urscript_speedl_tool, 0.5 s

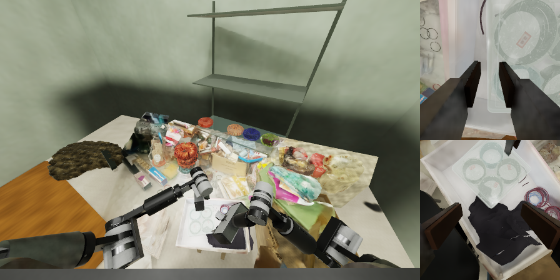R 37 700 255, -34 90 26, 61 0 79, 68. L -58 797 392, 1 100 0, 12 0 -99, 20. Base. Camera 1172, 0 63 77, 100 0 0

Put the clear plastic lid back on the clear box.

speedl(in_tool([0.000, 0.000, 0.000, 0.00, 0.00, 0.00]), a=5) # right
rq_move(24) # right
speedl(in_tool([-0.028, 0.001, -0.121, 0.00, 0.21, 0.00]), a=5) # left
rq_move(113) # left
set_base([0.000, 0.000, -0.002])
